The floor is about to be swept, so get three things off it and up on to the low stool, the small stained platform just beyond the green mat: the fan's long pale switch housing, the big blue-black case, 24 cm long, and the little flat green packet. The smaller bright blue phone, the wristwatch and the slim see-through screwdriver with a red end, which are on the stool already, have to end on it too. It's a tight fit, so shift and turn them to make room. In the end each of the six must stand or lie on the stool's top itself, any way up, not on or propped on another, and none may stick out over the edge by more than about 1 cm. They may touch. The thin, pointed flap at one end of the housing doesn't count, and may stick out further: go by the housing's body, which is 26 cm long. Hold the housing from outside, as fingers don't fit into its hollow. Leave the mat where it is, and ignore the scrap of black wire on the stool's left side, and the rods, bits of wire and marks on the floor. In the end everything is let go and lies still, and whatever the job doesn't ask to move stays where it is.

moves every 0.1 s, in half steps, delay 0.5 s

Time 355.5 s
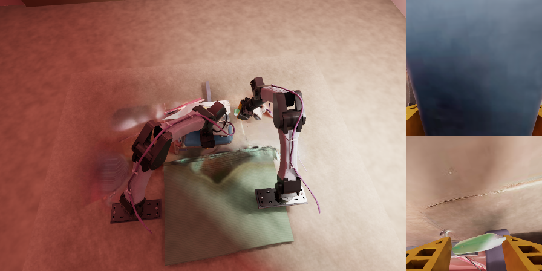C563 R545752413453588509480500402044 L503734369507598520507520402080

R496502505 L498496497
R496502505 L498496497
R497504502 L498496497
R497506500 L498496497
R499508498 L498496497
R499508498 L498496497
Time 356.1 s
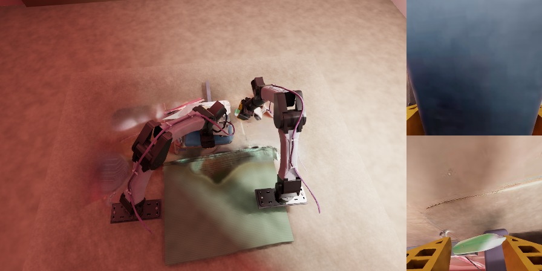C563 R545752413453588509480500402044 L503734369507598520507520402080

R500508497 L498496497
R499508498 L498496497
R500508497 L498496497
R499508498 L498496497
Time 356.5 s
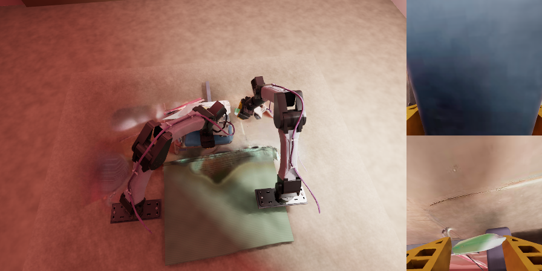C563 R545751414453588510480500402044 L503734369507598520507520402080

R502506499 L498496497
R500506497 L498496497
R502506499 L498496497
R499504498 L498496497
L498496497
L498496497
L498496497
L498496497
R499480498501494502490 L498496497499498498507
R498458497501486504490 L498496497
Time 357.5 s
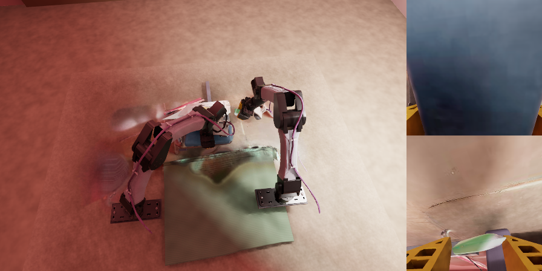C563 R545752413453588509480500402044 L503734369507598520507520402080

R493432498500476507490 L498496497499498498514
R488408494501466512490 L498496497
R479408486500462513490 L498496494
R475418471494460512490 L496496491496500501492
R468440464490464513490 L496496491496500501494
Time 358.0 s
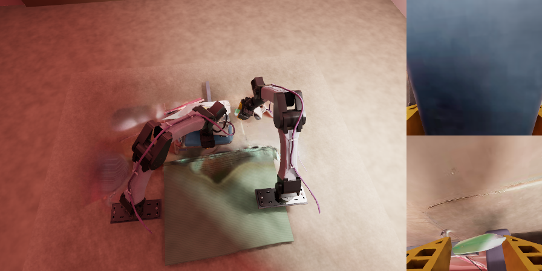C563 R545751413453588509482500402044 L503734369507598520507520402081

R458458461488468511490 L496496491
R454480459486472511490 L497496492
R450488460486476508490 L497496492
R460490467489482508490 L497496492
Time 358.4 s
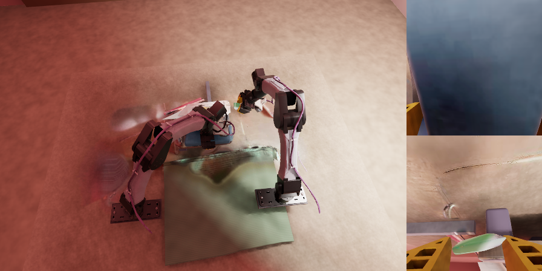C563 R542738417449586506497505400044 L503734369507597521508521402090

R467492473490488507490 L497496492
R473492478492490506490 L498496494
R475494484494492505490 L498496494
R472496483494494505490 L499496496
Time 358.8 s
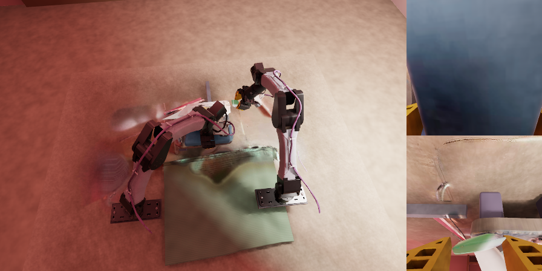C563 R537734415446584498510504401044 L503734369507598521508521402087

R472496483494496505490 L499496496
R476496485494496505490 L499496496
R478498487494498505490 L498496497
R478502487494498505490 L498496497
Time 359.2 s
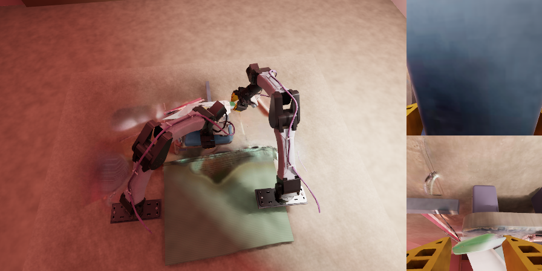C563 R534734414446584494514503401044 L503734369507598521508521402087

R480498490496500505490 L498496497
R483496490496500505490 L498496497
R487496492496500505490 L498496497
R488496491496500505490 L498496497
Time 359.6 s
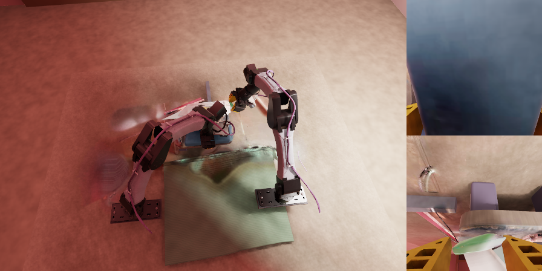C563 R532735413446584493516502401044 L503734369507598521508521402087

R488496491496500505490 L498496497
R488496491496500505490 L498496497
R490496490495500504490 L498496497
R492498493 L499496498
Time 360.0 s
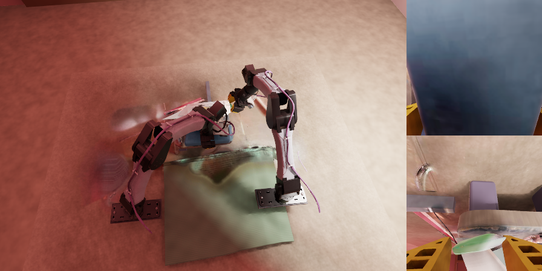C563 R531735412446584492517502401044 L503734369507598521508520402087

R497500492 L499496498
R498500494 L499496498
R498500494
R498500494
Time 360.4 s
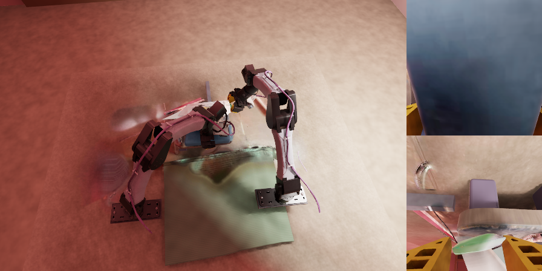C563 R530735412445583492517502401044 L503734369507598521508520402087

R498500494
R498500494
R498500494
R498500494
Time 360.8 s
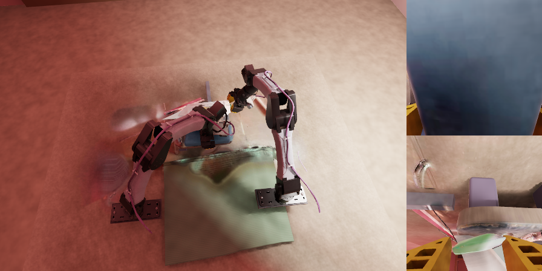C563 R529735412445583492517502401044 L503734369506598520508520402087

R498500494
R498500494
R498500494
R499500496 L502498503
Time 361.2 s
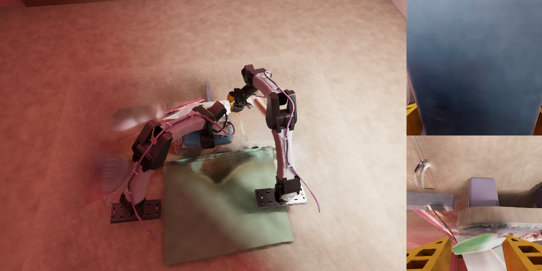C563 R529735412444583492517501401044 L502734369506598520507519402087

L502498503
L502498503
L502498503
L502498503
hold
R497504500 L502498503502500499506
R496508498 L502498503502500499506
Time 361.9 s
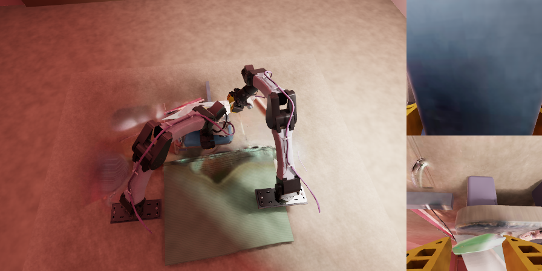C563 R529735412444582491517501401044 L502734369506598520507519402087

R493510498 L502498503
R491512494 L508498507
R489512498 L506484505
R488510501 L506472501
R489504508506500501490 L502450493
R488504511507502500490 L502430489
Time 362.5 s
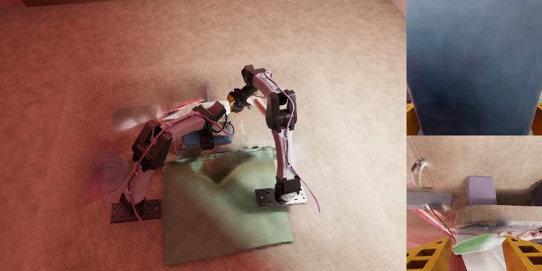C563 R529735411444582490517500401044 L502734368505598519507518402092

R490502513508502501490 L496422475503496498500
R491502514508502501490 L494422462502492499500
R492500516510500500490 L480434450500486500500
R493498518510500500490 L474448439498480501500
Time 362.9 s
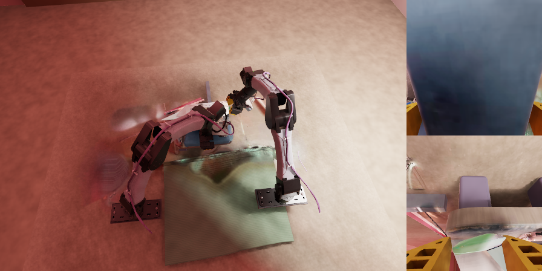C563 R528736409444582488517497402044 L501732368505598519508519402092

R493498518510500500490 L460462437497476502500
R495500519510500500490 L444476439495470506500
R496500518510500500490 L435484444494468509500
R499500516510500500490 L435486447496466508500
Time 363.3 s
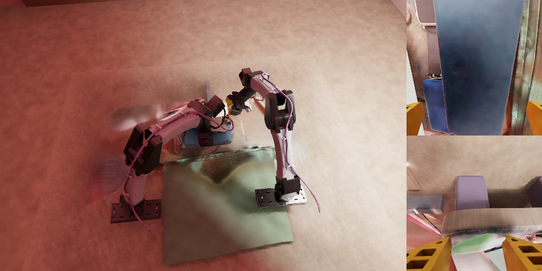C563 R527737408444582487517496401044 L500718364508597521513520403092

R501500512507500500490 L434486450496468508500
R503500508 L438486454496470508500
R505498504 L452494466496476508500
R506498501 L458502471497480510500
